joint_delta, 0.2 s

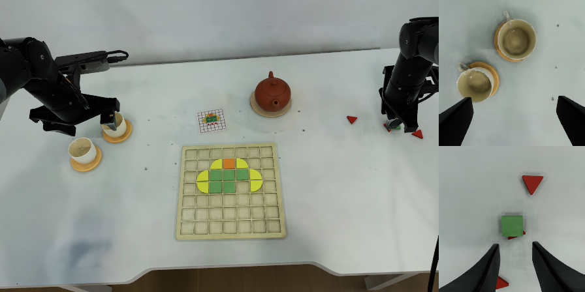R joints 6 127 -97 -8 62 89, 443 -360 41, 1 -12 -99, -100 4 -1, 34. L joints 8 108 -83 -2 59 -8, 411 288 120, 17 -2 -98, 6 -100 3, 83. Camera 20 -2 630, 54 4 -84, -3 -100 -7

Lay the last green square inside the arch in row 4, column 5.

R496502499500492505501 L500500500500500500501
